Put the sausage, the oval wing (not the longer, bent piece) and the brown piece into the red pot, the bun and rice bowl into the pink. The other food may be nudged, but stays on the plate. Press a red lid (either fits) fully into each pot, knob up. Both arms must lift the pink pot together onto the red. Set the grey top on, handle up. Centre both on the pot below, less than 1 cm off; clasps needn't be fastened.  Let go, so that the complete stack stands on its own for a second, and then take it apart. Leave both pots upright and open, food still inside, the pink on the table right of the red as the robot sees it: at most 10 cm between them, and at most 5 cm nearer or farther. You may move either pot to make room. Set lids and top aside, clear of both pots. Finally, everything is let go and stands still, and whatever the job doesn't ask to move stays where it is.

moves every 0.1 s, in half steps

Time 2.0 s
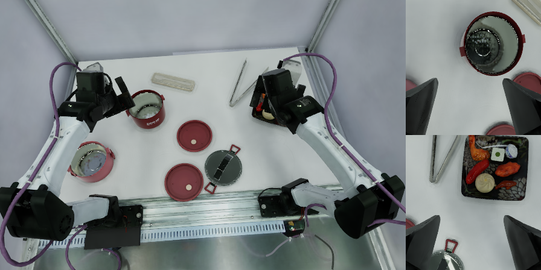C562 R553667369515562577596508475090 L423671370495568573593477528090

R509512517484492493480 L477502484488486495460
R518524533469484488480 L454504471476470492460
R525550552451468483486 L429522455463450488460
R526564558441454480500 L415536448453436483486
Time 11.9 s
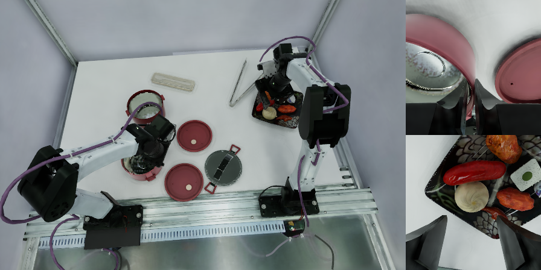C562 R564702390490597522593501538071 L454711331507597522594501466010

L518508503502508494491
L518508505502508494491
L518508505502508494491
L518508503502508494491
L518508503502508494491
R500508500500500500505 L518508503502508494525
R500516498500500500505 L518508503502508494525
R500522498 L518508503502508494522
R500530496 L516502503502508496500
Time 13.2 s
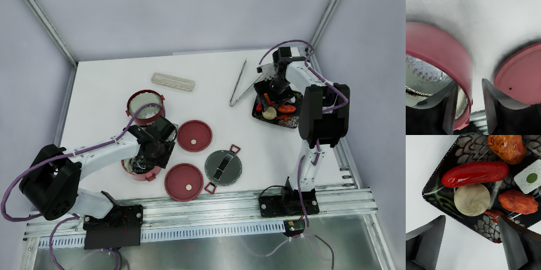C562 R564705389490597522593501538075 L455712332508597524593501464033

R500550498 L504408496
R498552500 L506386498
R500554500 L501412492
R500558500 L493450484494502502500
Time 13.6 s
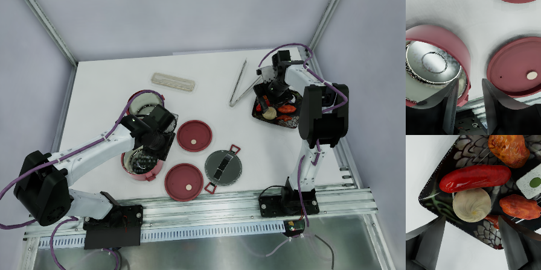C562 R564708389490597523593501538075 L458700335511596527593500464033

R500560496 L459464483494492502500
R500560496 L434454494496482500500
R498560494 L398430503506468494500
R499562492494500500500 L367416507512456493500
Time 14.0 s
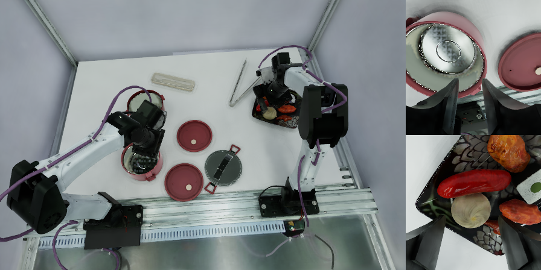C562 R564710390490596526593500538075 L447695335508596528597500475033

R499564490492500499500 L352412502516450493500
R499566488492500499500 L348420496514446495500
R499560490492500499500 L350428492514444497500
R499554490492500499500 L352430494516444499500
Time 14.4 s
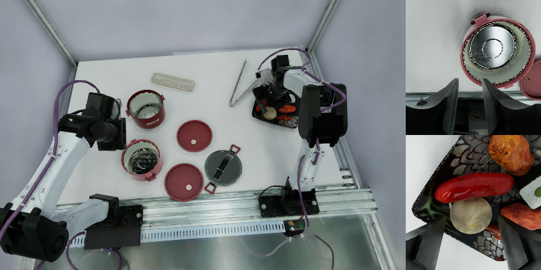C562 R564713390490596526593500538075 L422684337498592539600499510033

R501548490490500499470 L354432493518446501500
R499546488490500499470 L354432495520446503500
R499546488490500499479 L354438495520450507500
R501544488490500499500 L354442497519452509500
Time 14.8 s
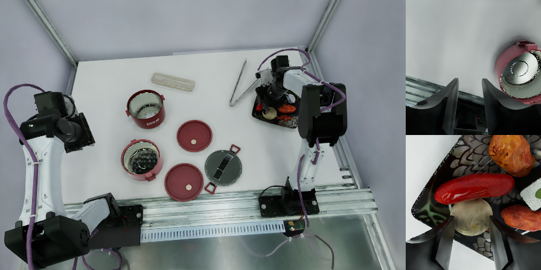C562 R564714390490596526593500538047 L396676335480588543590499544033

R501544488490500499500 L372458498517462509500
R501544488490500499500 L386472503517468511500
R501544488490500499500 L431478510515484509500
R501544488490500499500 L465478514514496507500
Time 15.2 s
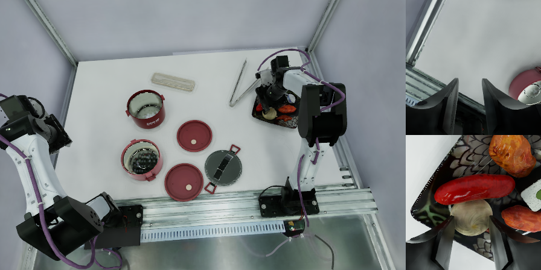C562 R564714390490596526593500538047 L380674333468586541580501560033

R501520488492500499500 L489478515512504505500
R499496488492500499500 L495482514510504503500
R501476488492500499500 L497482512508504501500
R501458488492500499500 L497484510508502501500
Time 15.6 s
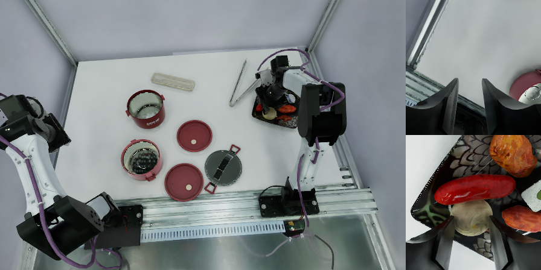C562 R564714390490596524593500538047 L380674334468585542580501559033

R501462488494500500500 L499484510508502501500
R501470490 L497482508508502501500
R487456485498496500500 L497482508508502501500
R473432484500492500500 L497482508508502501500
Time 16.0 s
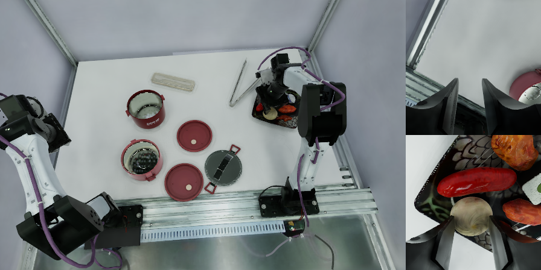C562 R564712388490597520593502538047 L380674334468585542581501559033

R428420469504482500500 L497482508508502501500
R387416457510472501500 L497482508508502501500
R352424440512464503500 L497482508508500503500
R344440430510462503500 L497482508508500503500
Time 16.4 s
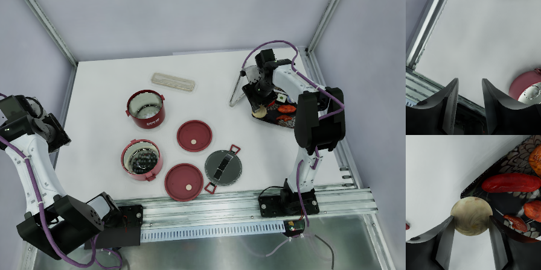C562 R547701384485596524585500553047 L380674334469585542581500559033

R355460422506466502500 L497482508508500503500
R365472423504470502500 L497482508506500502500
R365474423506472502500 L497482508506500502500
R364470427508472505500 L497482508506500502500
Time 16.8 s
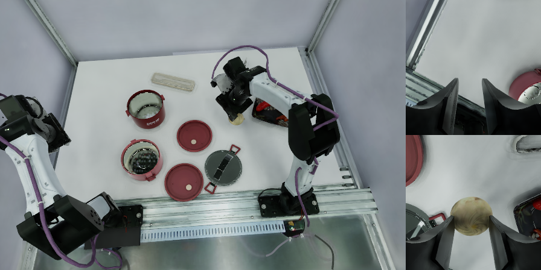C562 R523699373478595521571501571047 L380674334469585543581500559033

R362466431510474507500 L497482508506500502500
R362462439511474509500 L497482508506500502500
R355458449513478511500 L498486506506500502500
R351458454513478511500 L500492504
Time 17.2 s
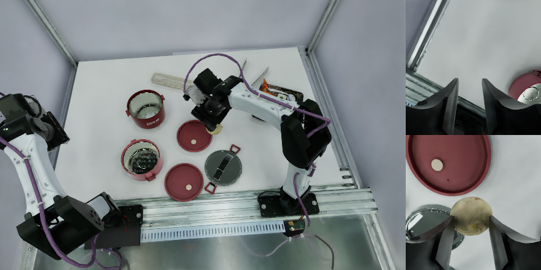C562 R503695362472594519558501582047 L379672335468584544581500559033

R349472452509482511500 L502496502
R353486448505484508500 L502496502
R355492447506486506500 L502496502
R353488448505486508500 L500496500
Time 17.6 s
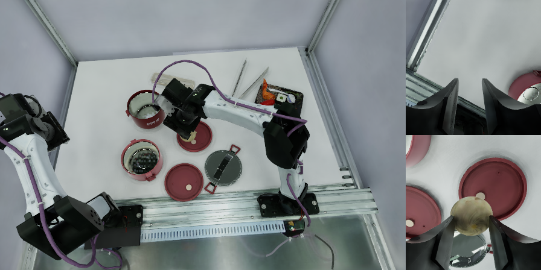C562 R476692352463591517543501590047 L379672335468584544581500559033

R353486446505488508500 L500496500
R355488443503490508500 L502496502
R360494441504492506500 L502496502
R362500441502494506500 L502496502
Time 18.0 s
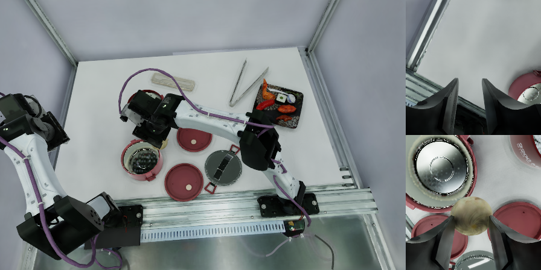C562 R454690344456588515535501594047 L379672335468584544581500559033

R381508446502496502500 L500496500
R403516454500498500500 L500496502
R450514471 L502496502
R487508487500506494500 L502496502
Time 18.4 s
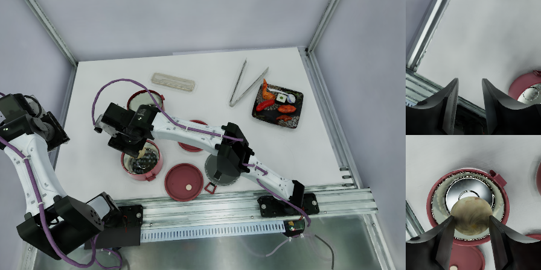C562 R434693336451587512529503596047 L379672335468584544581500559033

R510502497500508494500 L502496502
R510492501502506496500 L500496500
R504490502502506500500 L500496502
R504490502502506500500 L502496502
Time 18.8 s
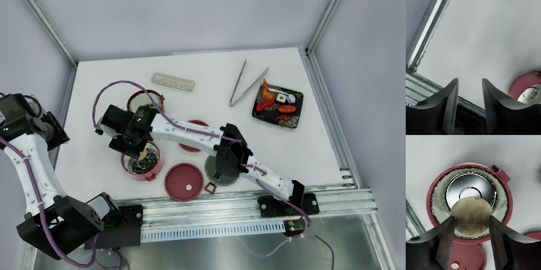C562 R435694335454588512529503596047 L379672335468584544581500559033

R502490502502506500500 L502496502
R502490502502506500500 L502496502
R502488502502506500500 L500496500
R500488502504506502500 L500496500
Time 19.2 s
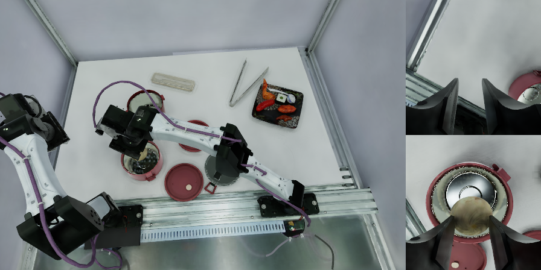C562 R435694335454588512529503596047 L379672335468584544581500559033

R498488502504506502500 L502496502
R498488504504506502500 L502496502
R498488504504506502500 L502496502
R498488506504506502500 L500496500
R498488504504506502500
R498488506504506502500 L500496500
R498488504504506502500 L502496502
R498488504504506502500 L502496502
R498488504504506502500 L502496502
R498488506504506502500 L500496502
R498488506504506502500 L500496500
R498488504
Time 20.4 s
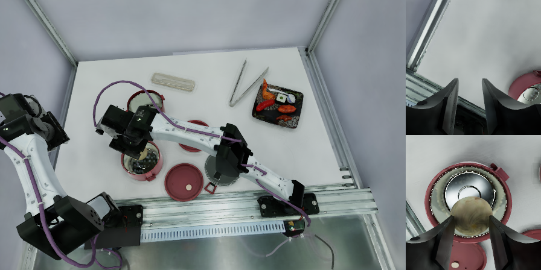C562 R436694336455588513530502595047 L379672335468584544581500559033

R498488504 L502496500
R498488502 L502496500
R498488502
R498504496502502502500
R501518488502500502500
R501542488
R495542490503500508500
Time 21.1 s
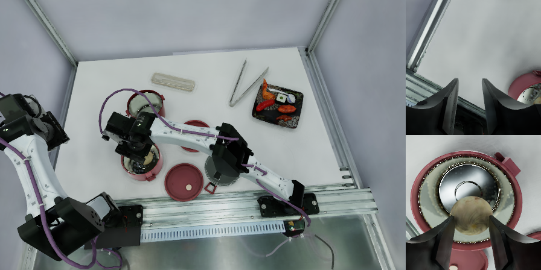C562 R439703335461591511531502595047 L379672335468583545581500559033

R478518495507500516500
R468502498509500523500
R464484502508500525500
R466480500509500523500
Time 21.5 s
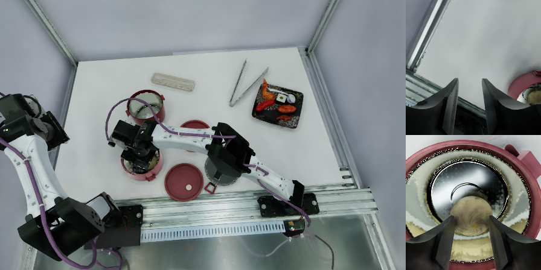C562 R440714334461592511531502595047 L379672335468583545581500559033

R468484500509500521500
R470494500507500518500
R476492498505500514500
R476492496505500512500
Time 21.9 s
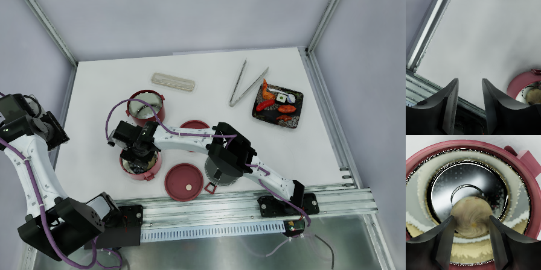C562 R438714335458590512531502595047 L379672335468583545581500559033

R480492497505500510518
R484492495503500508518
R486492495503500508513
R490492493502500506500
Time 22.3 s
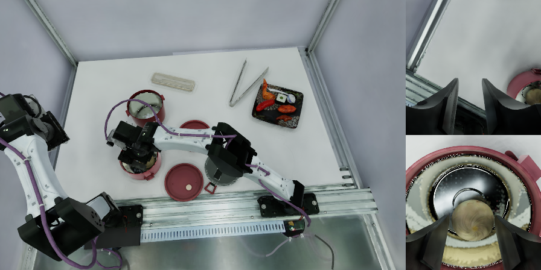C562 R437714335455589512530502595065 L379672335468583545581500559033

R492492495
R492490493
R492490493
R494454494
R494418496
R492384493
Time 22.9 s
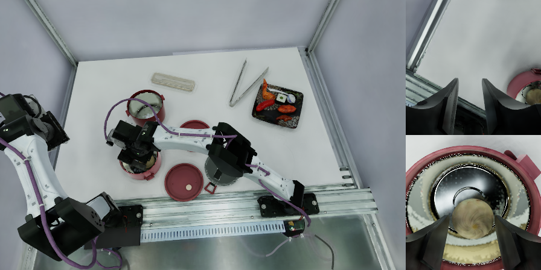C562 R436710335455588512530502595065 L379672335468583545581500559033

R492358495
R501396492
R515450489
R556498500495508486500
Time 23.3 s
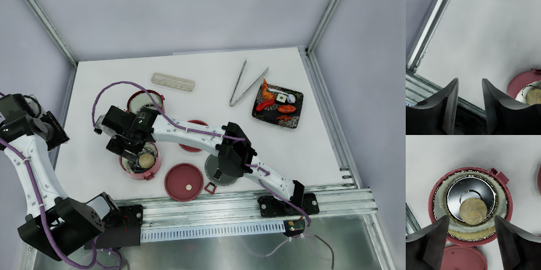C562 R434694336450585514530502595065 L379672335468583545581500559033

R583504515495516486500
R618494538493530490500
R630456563498542502500
R631430585503554512500
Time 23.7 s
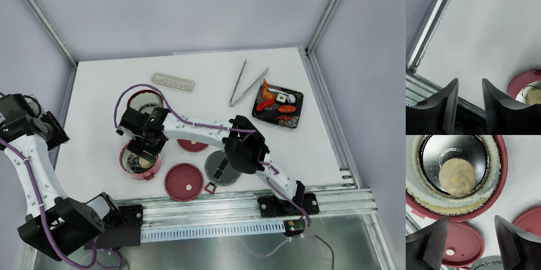C562 R453700338464592513541503591065 L379672335468583545581500559033

R632436591505560512500
R631456585503562510500
R633476577502562506500
R637486575500566504500
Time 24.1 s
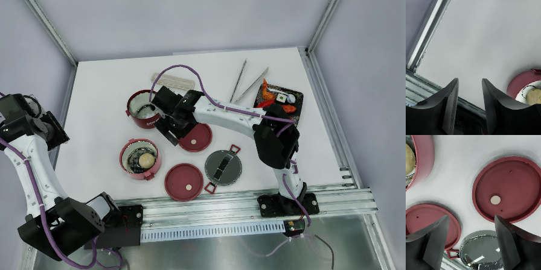C562 R476696351469593522567504574065 L379672335468583545581500559033

R639486575500568502500
R639484577502572504500
R641484575502574502500
R646488572502576502500
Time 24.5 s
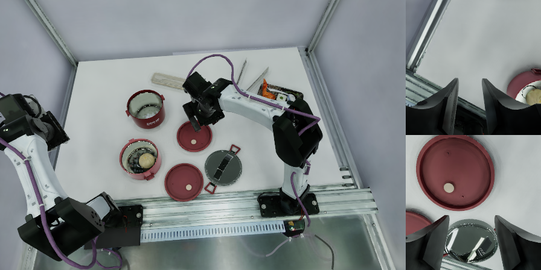C562 R499696364480594529589505546065 L379672335468583545581500559033

R646492570502576500500
R650496566500578500500
R652498566500580498500
R654500562498580498500
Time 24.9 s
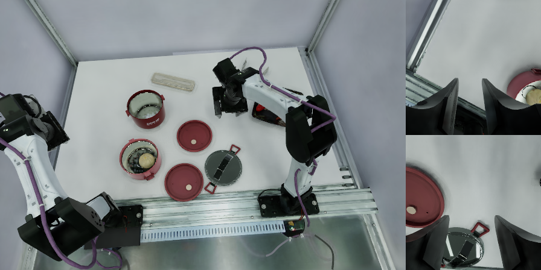C562 R519696375490594533599506513065 L379672335468583545581500559033

R657502558498582496500
R657506554494580496500
R655510552494580494500
R653514556492580493500
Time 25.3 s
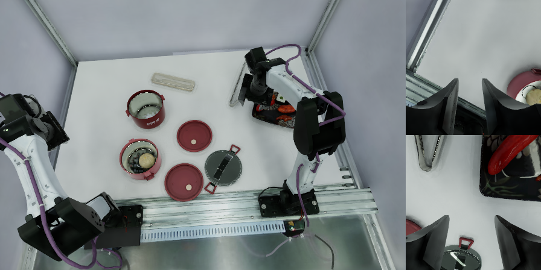C562 R546697387505594533594506467065 L379672335468583545581500559033

R650518562492578493500
R650522560492576495500
R651522558492572495500
R651524554490570495500
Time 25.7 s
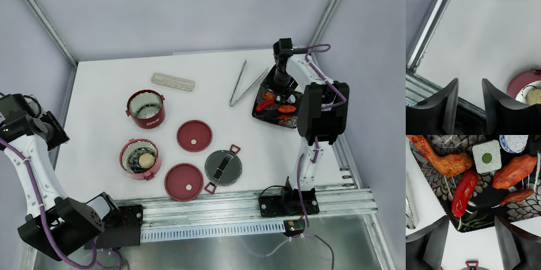C562 R570700399516595526575506434065 L379672335468583545581500559033

R651524554490568493500
R631528545490556493500
R614530531490546495500
R568522508490530495500
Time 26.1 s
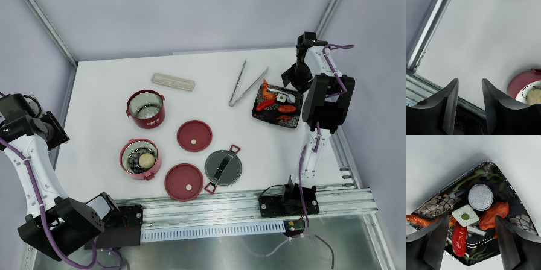C562 R591704409523595520553505415065 L379672335468583545581500559033

R532510494490518495500
R509502487492508495500
R499498490494504496500
R501500492494502496500
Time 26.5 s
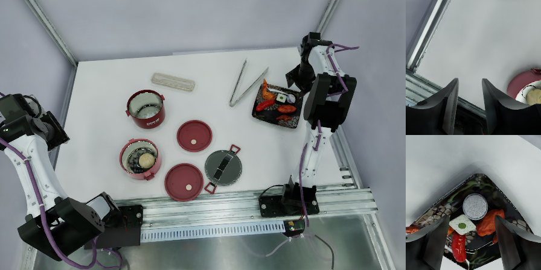C562 R594705408523596517549504413065 L379672335468583545581500559033

R501500492494502496500
R501500492494502494500
R500500494494502494500
R500500494494502494500
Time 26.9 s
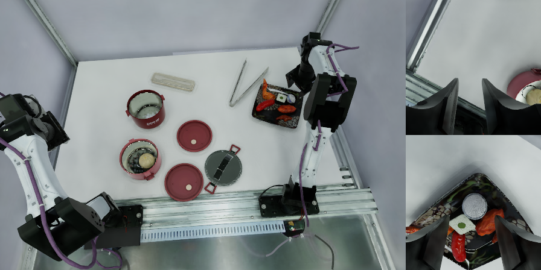C562 R594705408524596517549503413065 L379672335468583545581500559033

R500500494496502496500
R500502494494502496500
R498502494494502496500
R498502494494502496500
R498504494494502496500
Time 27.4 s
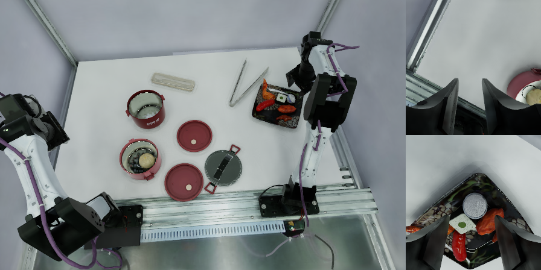C562 R594704408524596517549503413065 L379672335468583545581500559033

R499506492494502496500
R498506494494502496500
R500506494496500496500
R500504494496500496500
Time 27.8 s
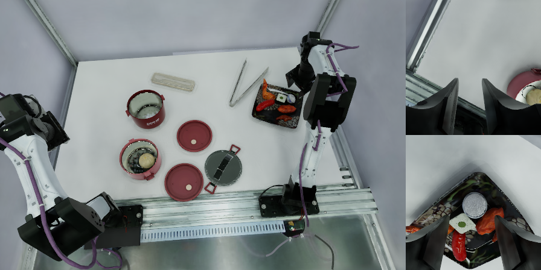C562 R594704408524596516549503413065 L379672335468583545581500559033

R500504494
R502504494496500496500
R502504494
R500504494
R500504494
R500504494
R500504494
R501510492499500492500
R501516490501500490500
R501518490501502490500
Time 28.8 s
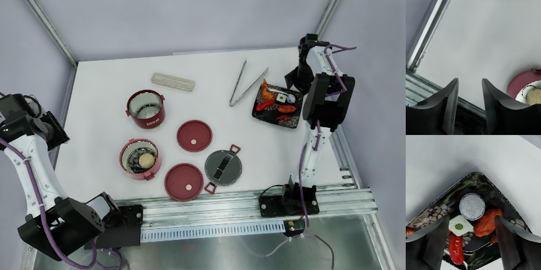C562 R594706407526595515549500413065 L379672335468583545581500559033

R502510496507502490500
R506498506513502489500
R506494506513502489500
R503486510515502491500
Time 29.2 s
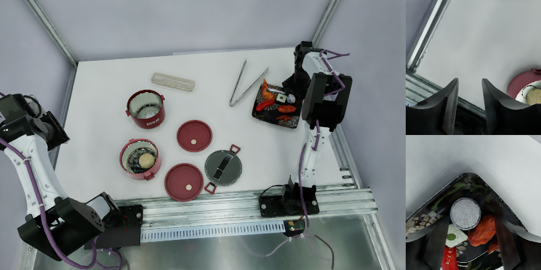C562 R593713404529595511549496413065 L379672335468583545581500559033

R505480514516502493500
R505478514514502495500
R505480512514502497500
R505482512512500497500
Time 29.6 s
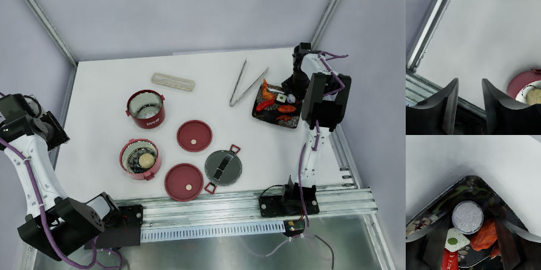C562 R593714405530594513549497413065 L379672335468583545581500559033

R503486508512500497500
R504488506510500497500
R504490506510500497500
R503486508510500497500
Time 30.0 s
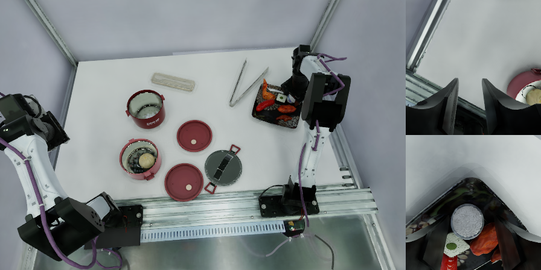C562 R593717405530594514549497413065 L379672335468583545581500559033

R503488510510500497500
R503492508510500497500
R504492506508502497500
R504494506508500497500
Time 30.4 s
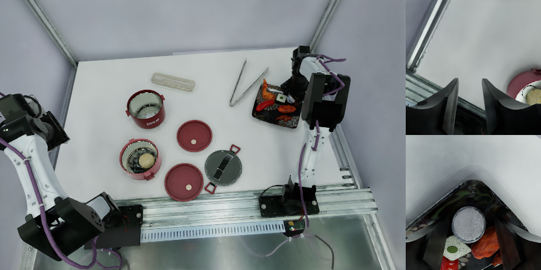C562 R593718406530594515549498413065 L379672335468583545581500559033

R504496504506502498500
R504500504506502498500
R500500500500500500500
hold
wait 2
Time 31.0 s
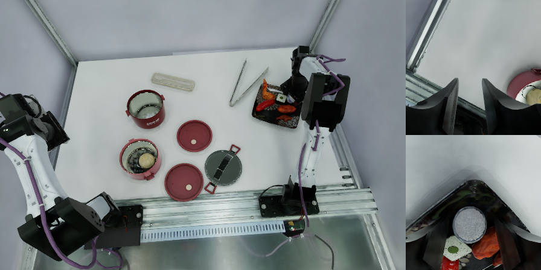C562 R593718406530594515549498413065 L379672335468583545581500559033

R500500500500500500460
R500500500500500500460
R500500500500500500470
R500500500500500500482
